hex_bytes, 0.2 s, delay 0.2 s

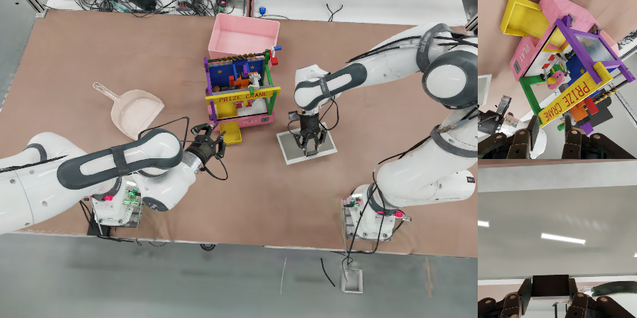R 317 1020 382, 18 70 -69, 97 -2 24, 44. L -64 796 379, 42 43 80, -67 -46 59, 30. Camera 1090, 1 95 32, 100 -1 0

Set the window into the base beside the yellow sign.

80280B7FB800800800F53800800800800800800A3E
